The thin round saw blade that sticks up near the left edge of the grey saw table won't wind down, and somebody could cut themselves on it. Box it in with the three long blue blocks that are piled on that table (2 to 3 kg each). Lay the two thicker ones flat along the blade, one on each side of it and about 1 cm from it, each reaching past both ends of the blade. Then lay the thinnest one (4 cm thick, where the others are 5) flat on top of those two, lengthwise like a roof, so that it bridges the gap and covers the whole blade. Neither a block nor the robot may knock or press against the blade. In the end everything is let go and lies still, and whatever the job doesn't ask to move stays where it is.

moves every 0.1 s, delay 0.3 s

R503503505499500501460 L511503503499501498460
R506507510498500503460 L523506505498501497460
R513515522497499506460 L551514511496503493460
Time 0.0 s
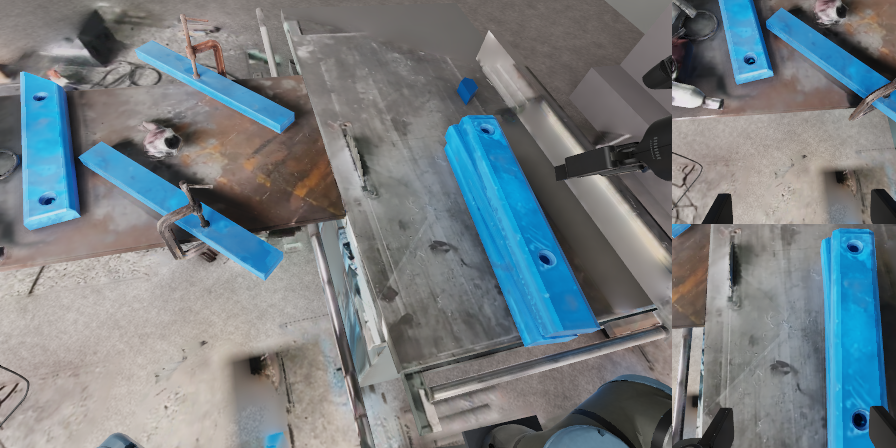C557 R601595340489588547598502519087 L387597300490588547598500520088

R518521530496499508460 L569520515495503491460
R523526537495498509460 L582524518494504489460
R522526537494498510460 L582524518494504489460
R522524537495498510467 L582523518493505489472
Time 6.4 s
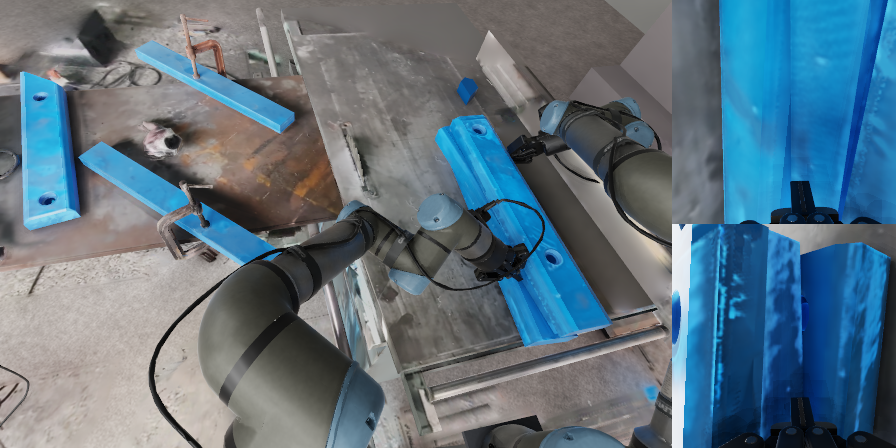C557 R631682429421561500560578519000 L624682339580559490560422520000

R490497499503498501500 L509502500498498499500
R488497499503498501500 L509502500497498499500
R500500500500500500500 L500500500500500500500
R500500500 L500500500
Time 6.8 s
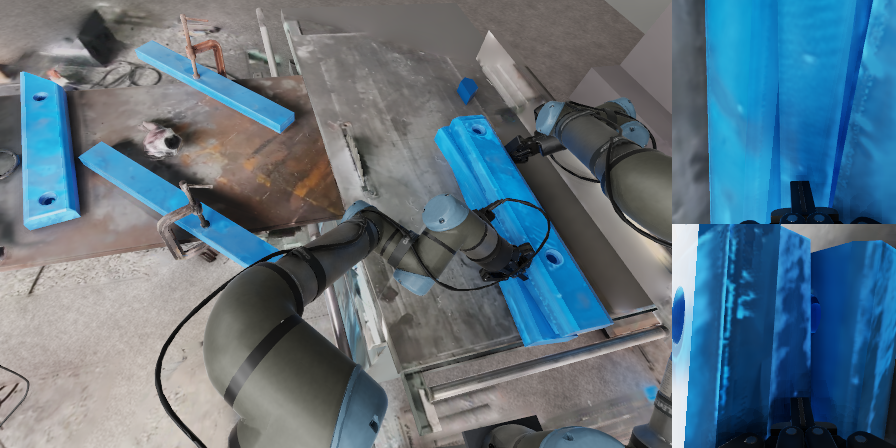C557 R628682428420560499559578522000 L627681339580559491559423522000

R512500502 L487501498
R508500500 L495497501
R505500500 L496498500
L501496501
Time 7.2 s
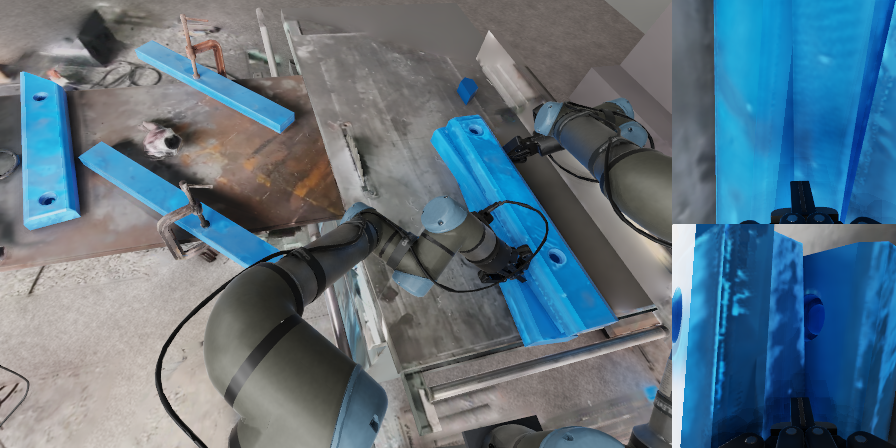C557 R628682429420560499558578523000 L626683339580559491560423522000

L501497500
L500497500
hold
L500498500
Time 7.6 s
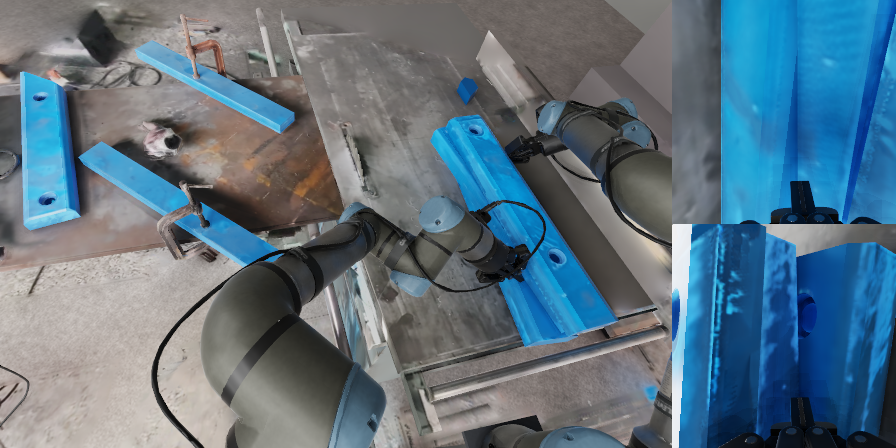C557 R629682429420560499559578522000 L625682339580559491560423522000

L501498500
hold
hold
hold
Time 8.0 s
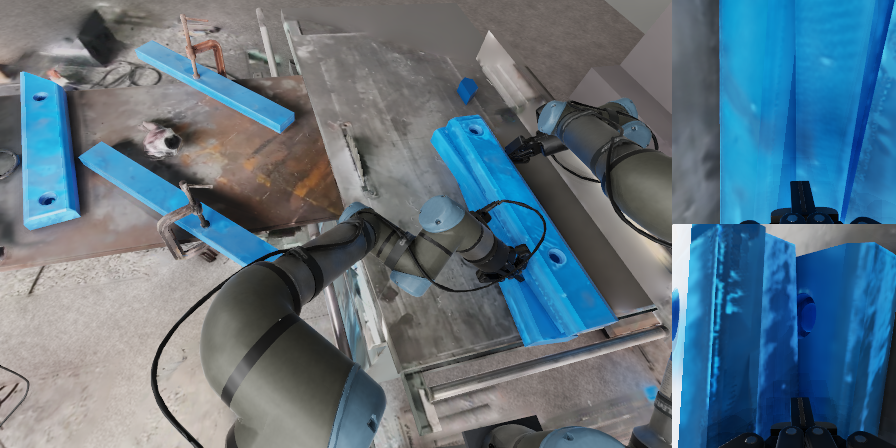C557 R629682429420560499559578522000 L625682339580559491559423522000

hold
R504497503 L495496498499500500500
R508495506501501500500 L491493495498501499500
R512487508502504500500 L487485489497504499500
R512481508502507500500 L488481486498507499500
R507472505501509500500 L493474484499509500500
R502468503501509500500 L498473486500509500500
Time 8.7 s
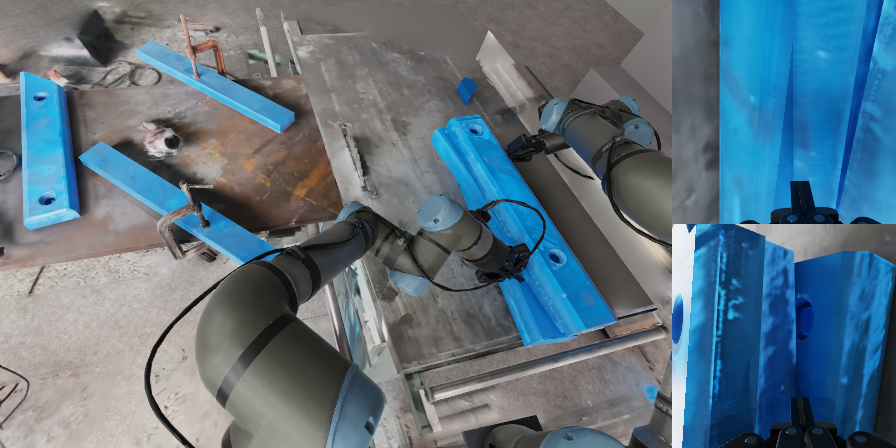C557 R631681430420560500559578522000 L624680337581558489559423523000

R497474500500506500500 L502478492500505500500
R496481500 L504484497
R494491499 L506493501
R492494498 L506497502
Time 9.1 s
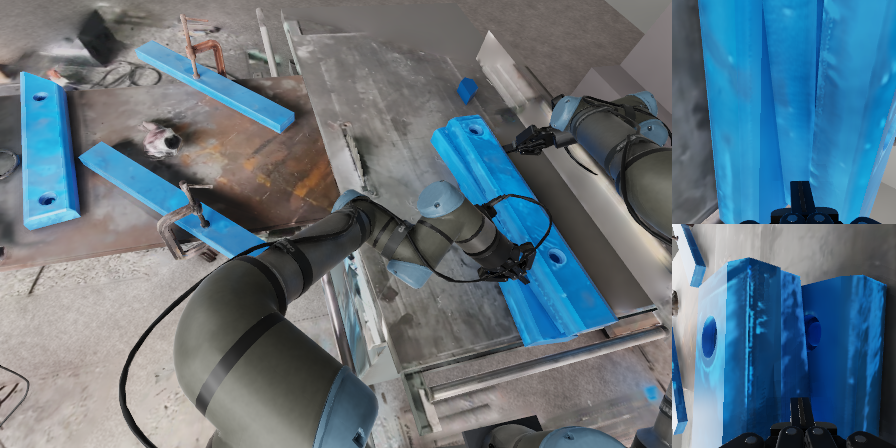C557 R633674431421560508561578517000 L621673333579558481561423519000

R492498499501499500500 L507501501499500500500
R491497500502498501500 L507506500498499500500
R491497500503498501500 L507505500497498500500
R491498500502498501500 L507505500498498500500
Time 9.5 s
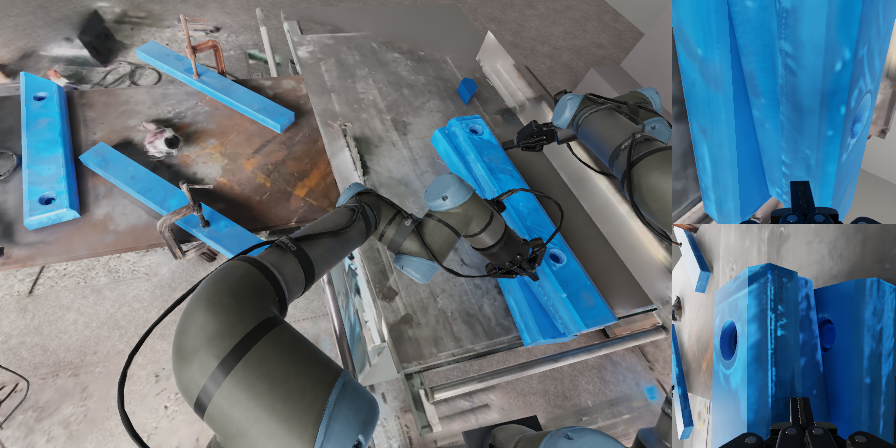C557 R632670431421560510561578516000 L623667332580557480560422517000

R490499499502498500500 L508504500498498500500
R489497500502497501500 L510505500498498499500
R486498499503497501500 L511505500497497499500
R485497499503497502500 L513506500496497499500
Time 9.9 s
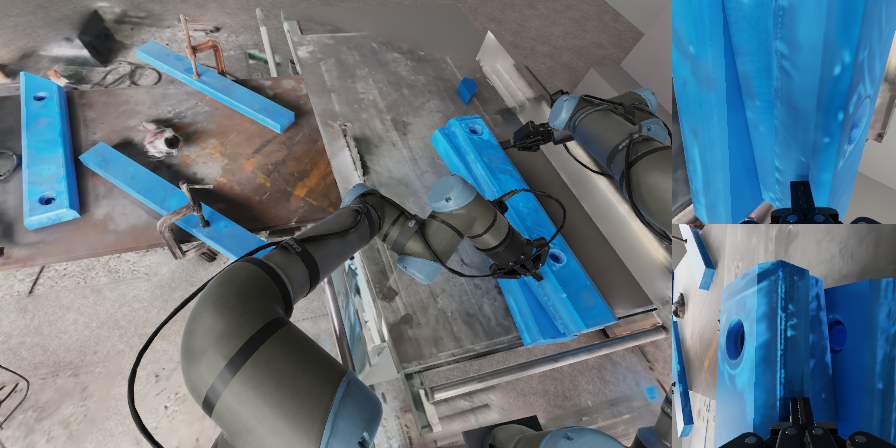C557 R629670431420559509560578519000 L626667332580557481560422520000

R482499499504496502500 L514507500496496500500
R500500500500500500500 L500500500500500500500
R500500500500500500500
R503500500 L490500498
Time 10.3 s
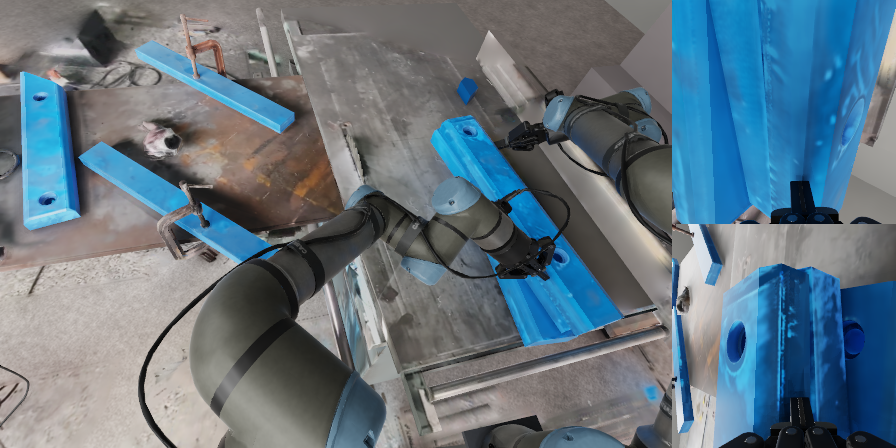C557 R625670431419558508558578524000 L629667333582555482558422523000

R496500500
hold
hold
hold
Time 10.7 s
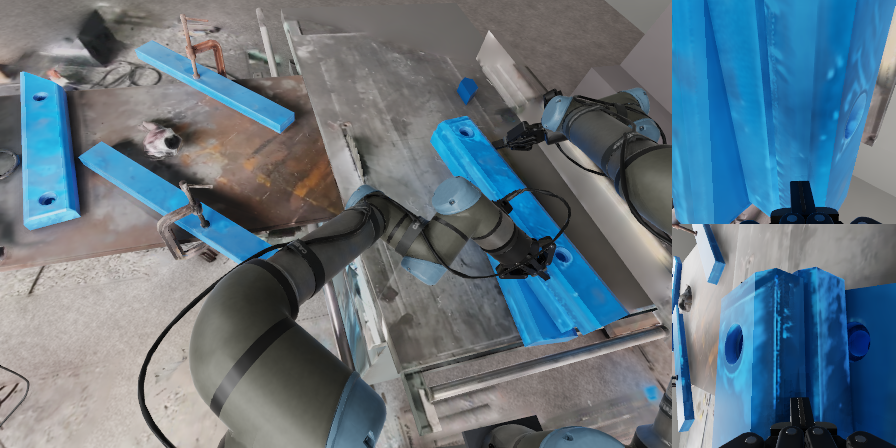C557 R625670431419558508558578524000 L629666332582555482558422523000

hold
R499499502499500503500 L500504497500500497500
R499499505497500505500 L501506494501500494500
R498500508495500510500 L502511489503500488500
R498501509494500513500 L503515488505500485500
R498502505495500512500 L503514491504500487500
R498503501497500508500 L503510497503501492500
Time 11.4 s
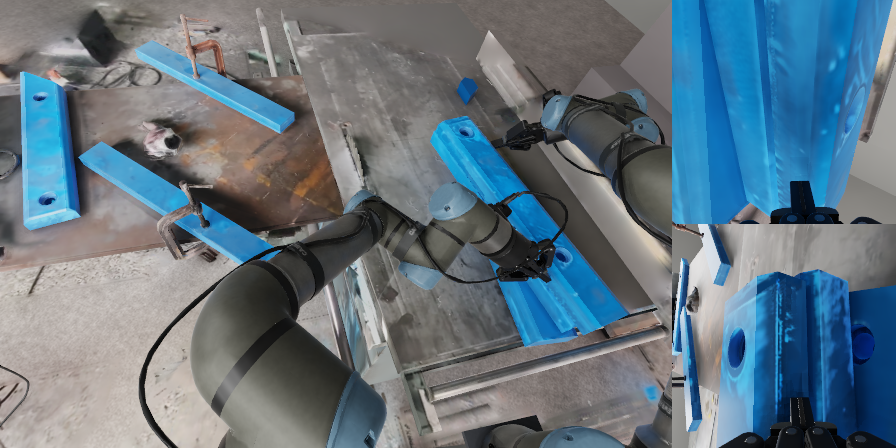C557 R624669432416554507554581523000 L629667331584551482554418522000

R497502498499500503500 L504505501501500497500
R495501499 L505503502
R493500498500499500500 L506502502499498500500
R492498499501498500500 L508503501499497500500
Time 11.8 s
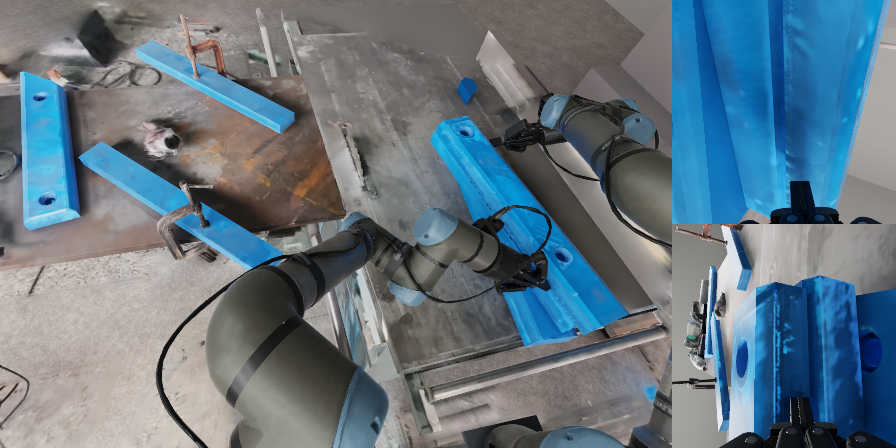C557 R623670433410544504544588518000 L631670328591539484541411517000

R491498498501497500500 L508503501499496500500
R490498499501497500500 L509503502499496500500
R489499498501497500500 L509503502499497500500
R489499498501497501500 L510503502499497500500
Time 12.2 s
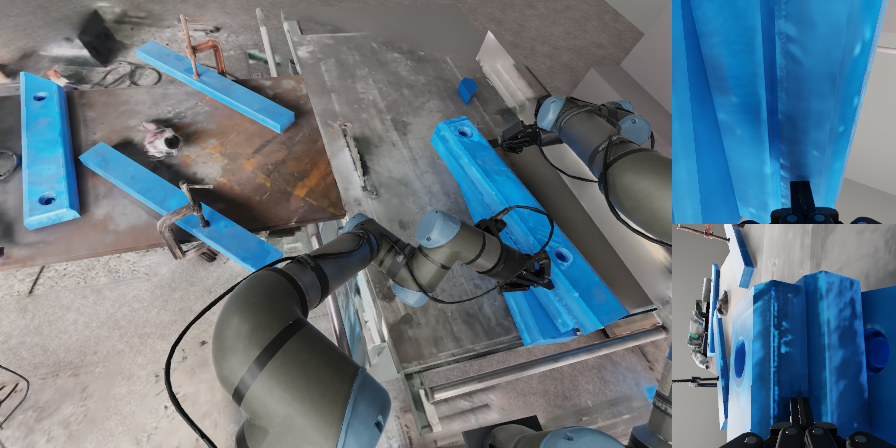C557 R621671433410543503543588519000 L633670329591538486540410518000

R490499498501497501500 L509503501500497500500
R490499498501497501500 L509503501500496500500
R490500498501497500500 L509503502499496500500
R490500497501497500500 L509503502499496500500
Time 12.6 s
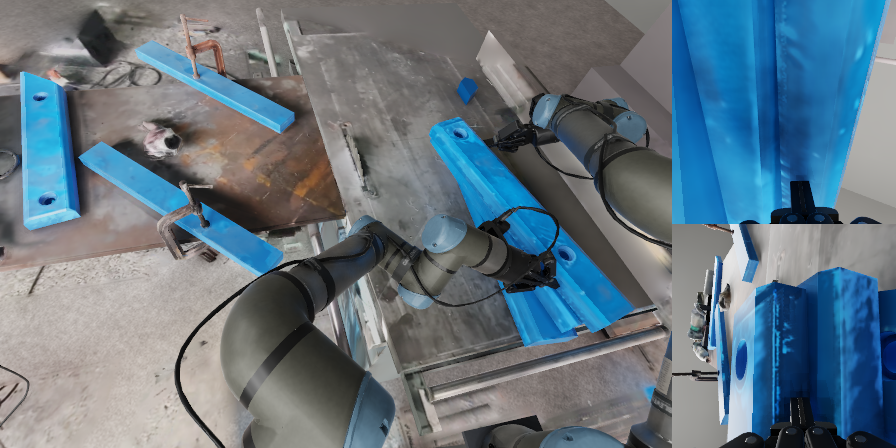C557 R618670432410543500542588521000 L636670330592538490539410521000

R491500497 L508502502499497500500
R492500497500498501500 L507502502
R494499498500498500500 L505502502499498500500
R495498499 L504503501
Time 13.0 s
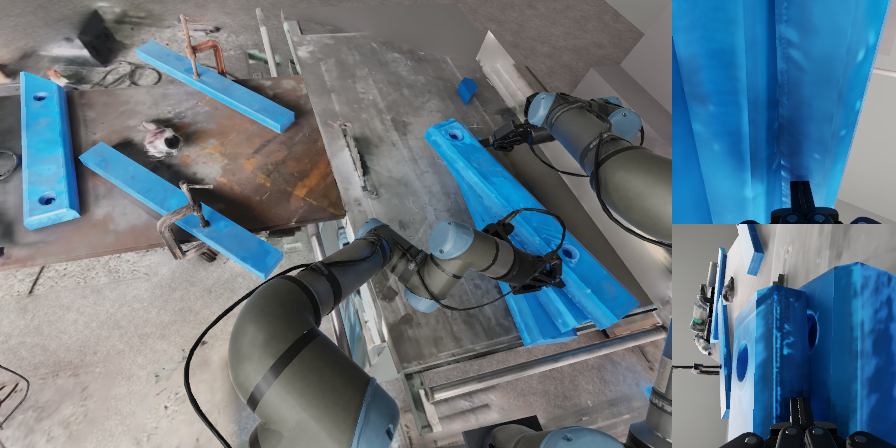C557 R614670432409542498540588524000 L639670330593537494538410523000

R504497504502499498500 L497501497498500502500
R512495509503500496500 L491499493497502503500
R517495526504505494500 L481498484494510506500
R517499539504510494500 L477496480493516507500
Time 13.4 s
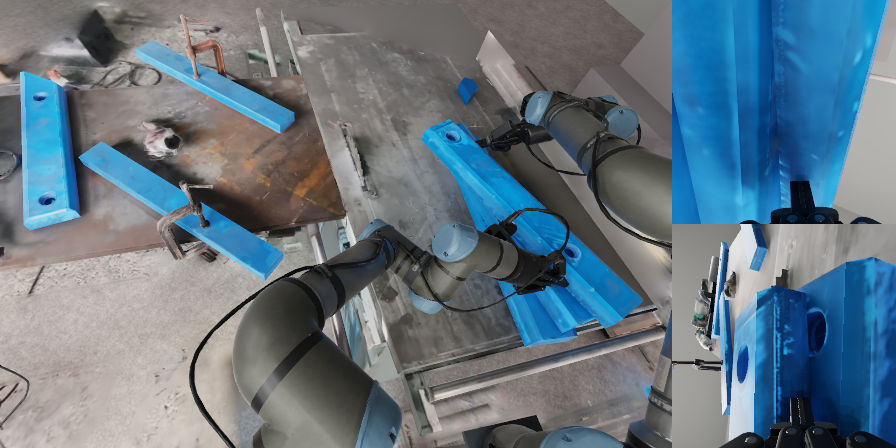C557 R613670431409542496540588525000 L641670331593537496537410525000

R515502549504514494500 L475501476492521508500
R514503549504515495500 L477504476492520508500
R511516537503512494500 L485516485494513507500
R507528525503508494500 L492525494497506506500
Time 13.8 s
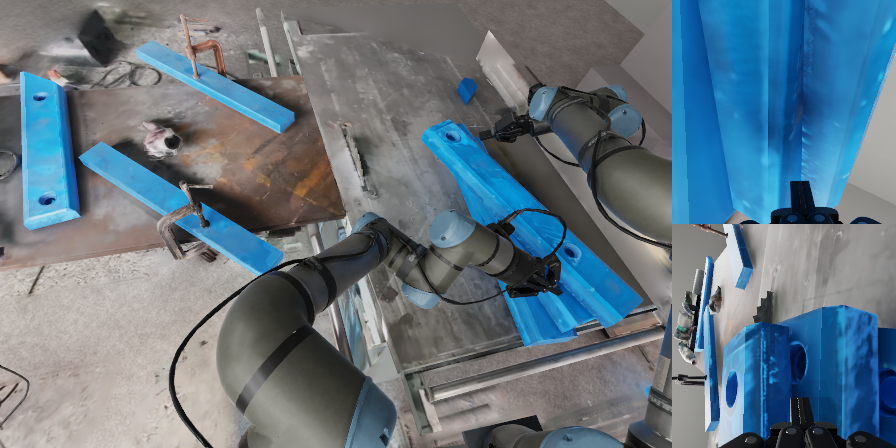C557 R618669441412548504547584526000 L635670325588543481547416525000

R503530510502503495500 L499525501499501504500
R500524503501501496500 L499522500499500503500
R500512499 L500511499
R500506499 L500506500
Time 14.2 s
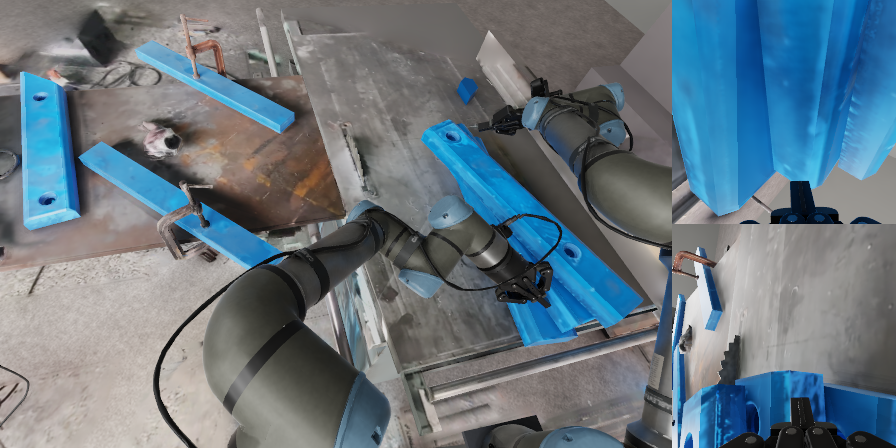C557 R621675454418554518557579522000 L630676320580549465558422523000

L500503499
L500503500
L500503499
L499503500
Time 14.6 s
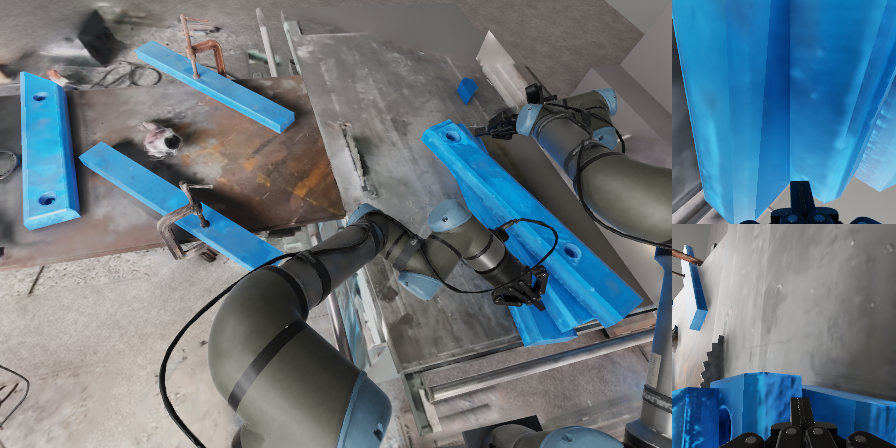C557 R621679454419556519559578523000 L630679320579550465559423523000

L499502500
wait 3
R499501500 L501502501
R497502499 L503503501
R494504498 L506504503
R491505497 L508504503
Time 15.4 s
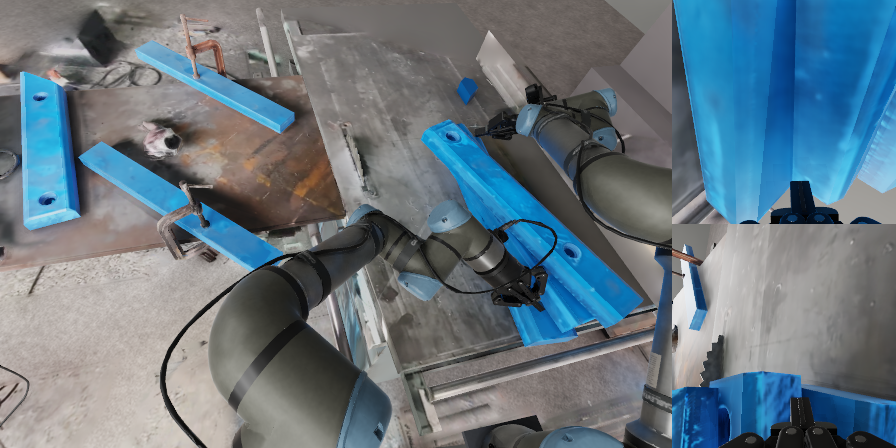C557 R621679454419556519559578523000 L630680320579550465559423524000

R492503498 L507504502
R494501499 L505503501
R495499499 L505501501
R494498499 L507500502
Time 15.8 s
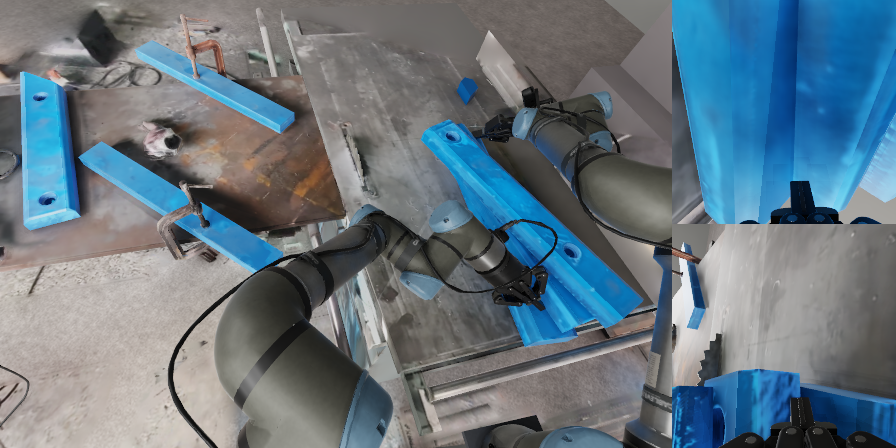C557 R619682453419556519559578522000 L632682321579550465559423524000

R493497499501499501500 L508500501500499500500
R492497499502498501500 L508500501500498500500
R491497499502498501500 L508499500500497500500
R490498498 L508499501500497500500
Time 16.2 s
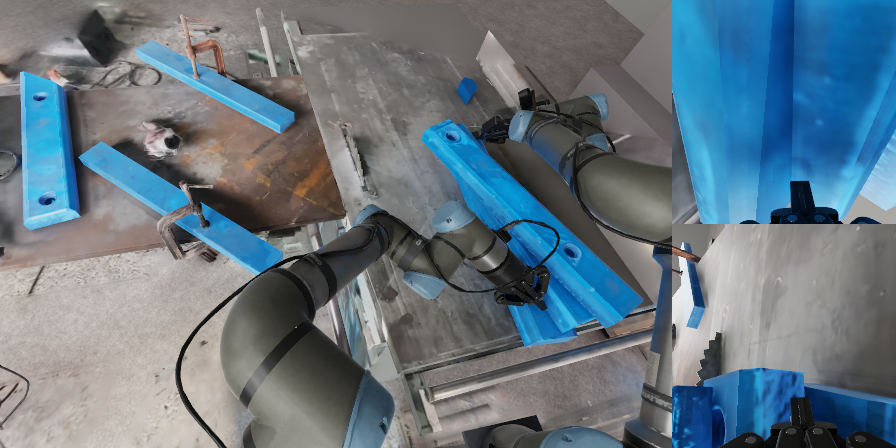C557 R617682452419556519559578522000 L634682322579550465559423524000

R489498498501498501500 L508499501500496499500
R488497498501497501500 L509499501500496499500
R487497498502497501500 L510499501500496500500
R487498498502497501500 L510499501500497500500
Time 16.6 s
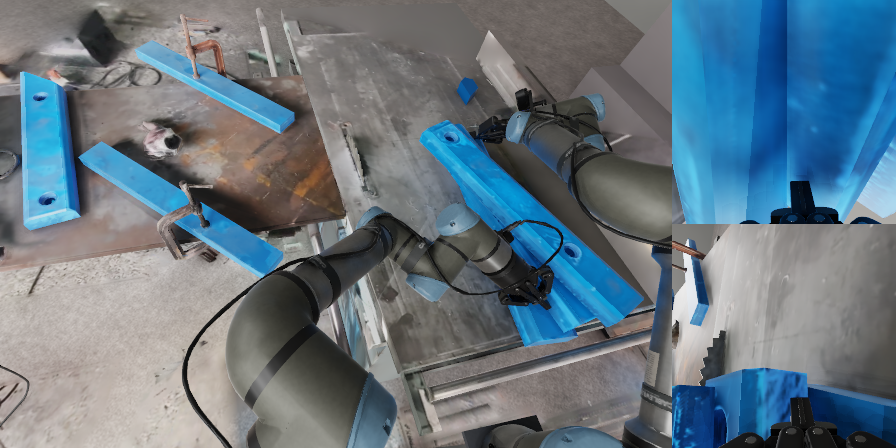C557 R615682452418555518558578525000 L636682322580550468558423526000

R488498497502498501500 L510499501500497500500
R488498497501497501500 L510499501500496500500
R488498497 L510499502500496500500
R488498497501497501500 L510499502500496500500
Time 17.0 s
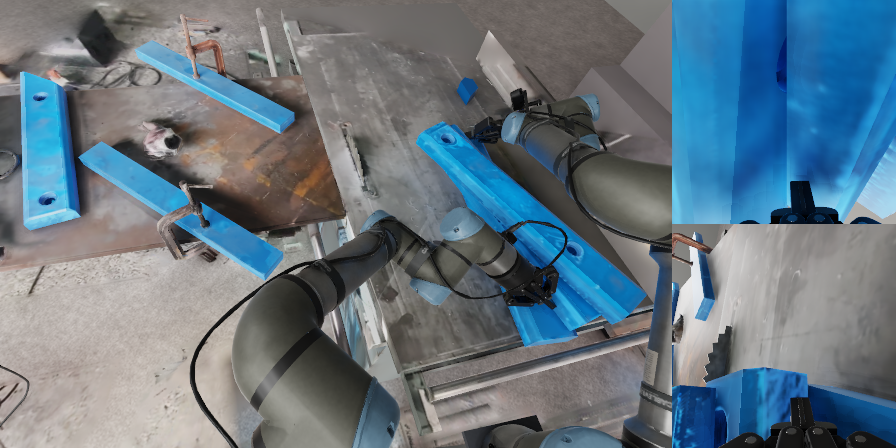C557 R611682451417554516556578528000 L639682323582550471557423529000

R488498497502498501500 L510499502500496499500
R488498496502497501500 L510499502500496500500
R488498496 L510499502500496500500
R488497496501497501500 L509499502500496500500
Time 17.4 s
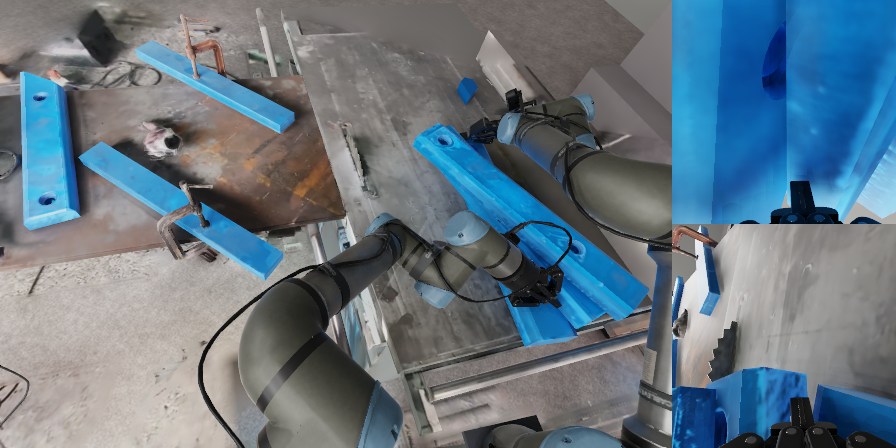C557 R607682450416553515555578530000 L643682324583549475555423532000

R488497496502498501500 L509499502500496499500
R488497496502497501500 L509499503500496499500
R489498496502498501500 L510499503500497500500
R489498496501497501500 L509499503500496500500
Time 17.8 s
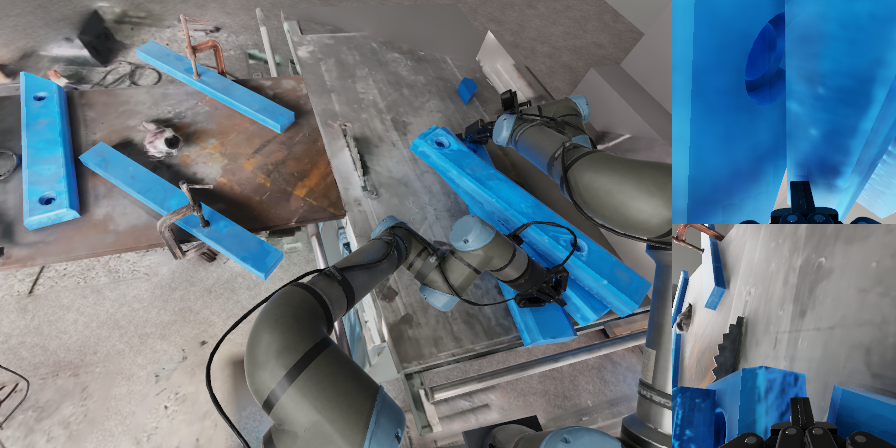C557 R604682449415552513553578533000 L646682324585549480553423535000

R490497497 L508499502500497500500
R491497497501498501500 L507499502500497500500
R494497498 L505499502
R495497498 L504499501
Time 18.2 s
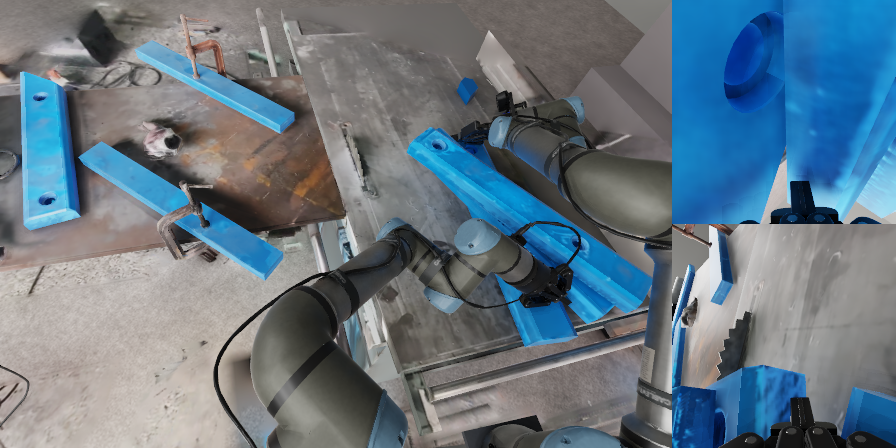C557 R600682447415551512551578536000 L649682326585549483552423537000

R504495501 L496496498
R512492504 L489493497
R523483501 L480483500
R528479496 L477472506
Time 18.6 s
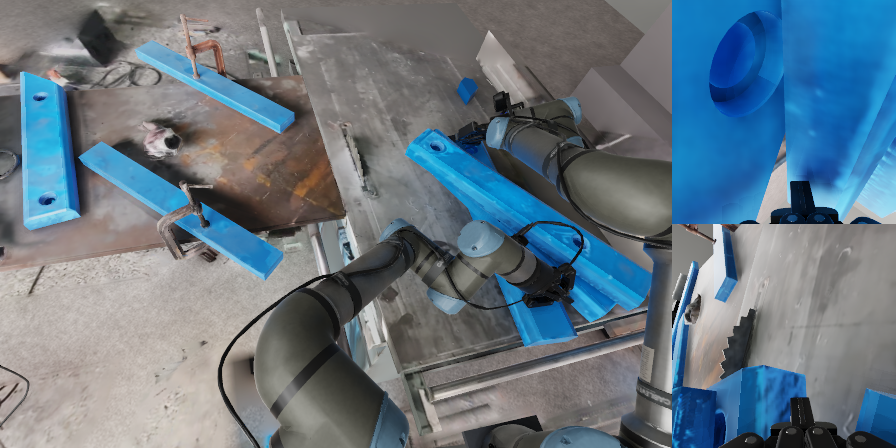C557 R598682446414550511550578537000 L650682326586549485551423538000

R529473488 L475467511
R528469486 L476467513
R522474486 L481472512
R516481490 L486478509
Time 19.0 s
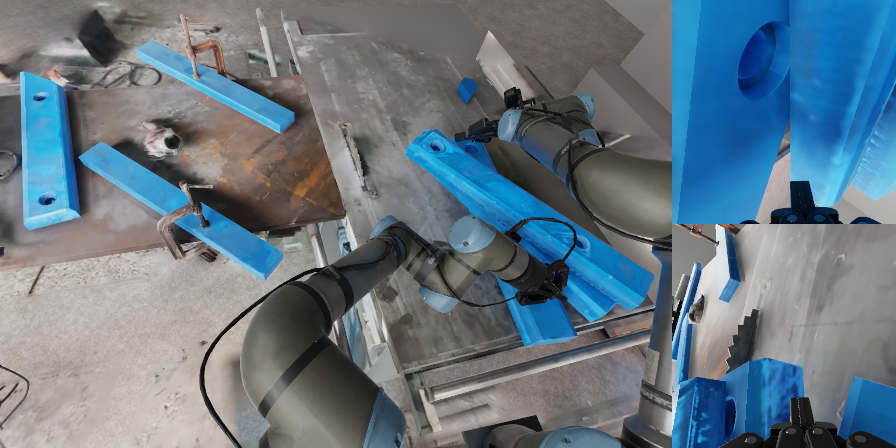C557 R606677446414550511550578537000 L643678327585550485551423538000

R508490495 L494487504
R504494498 L498491502
R501497500 L501494500
R501497500 L501495500
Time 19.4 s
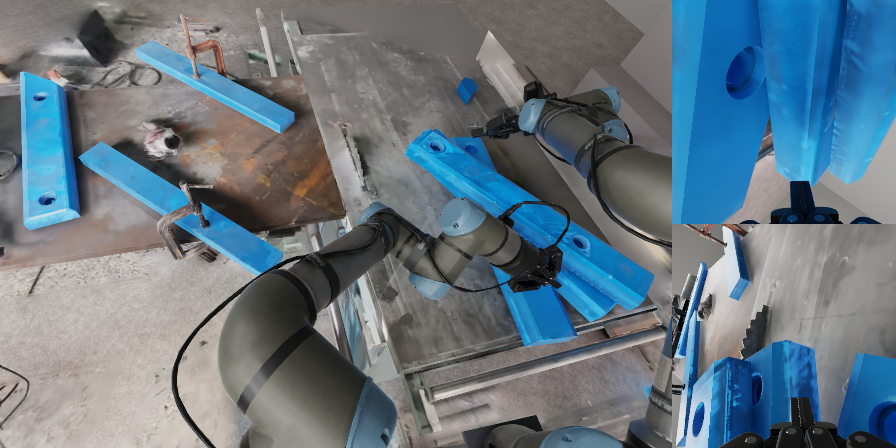C557 R613669441414550511550578537000 L637671330586550485551423538000

R501497500 L501495499
R501497500 L500495499
R500498500 L500496499
L500497500
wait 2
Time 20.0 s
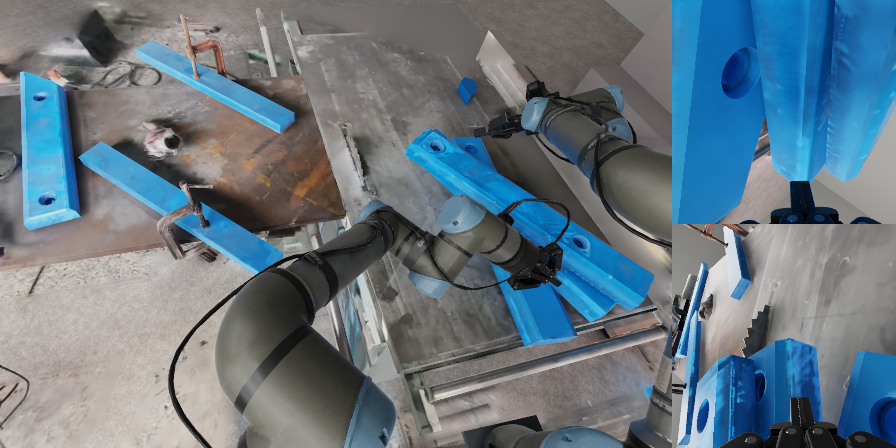C557 R613668441414550511550578537000 L637669331586549485551423538000

hold
hold
R504498491499497501540 L498498507502497499540
R508496481497495502540 L496496514503494498540
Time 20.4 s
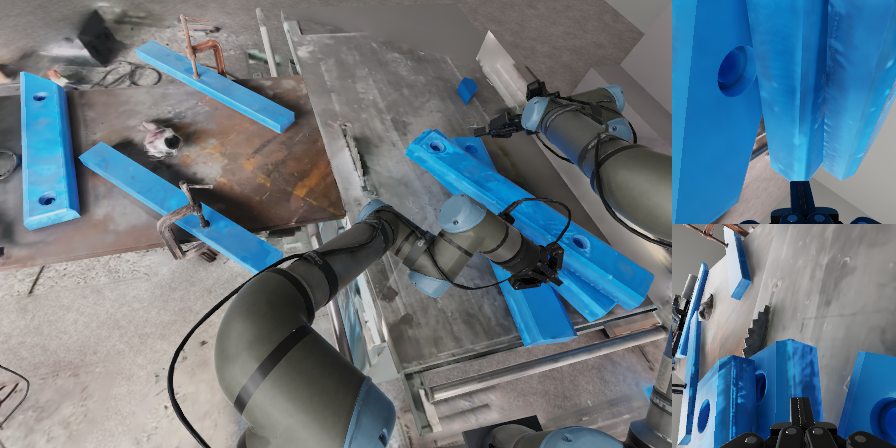C557 R613668441414550511550578537000 L637669331586549485551423538000

R517491458493489504540 L490490532507488495540
R523487443490486506540 L486486544509485494540
R528485432489483507538 L481484553510483494540
R529485432489483507525 L480486552509484495531
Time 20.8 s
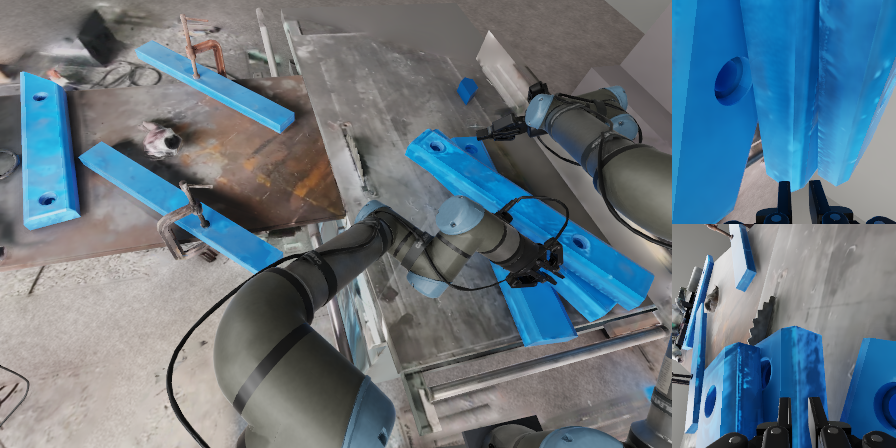C557 R615668436413549506547580537021 L636668334587548490548421538021

R535492435490483504511 L473492548508485498519
R541496439491484501500 L467498544506487501506
R549501444493485497500 L461504541504488504500
R552503446494485496500 L460500541505489504500
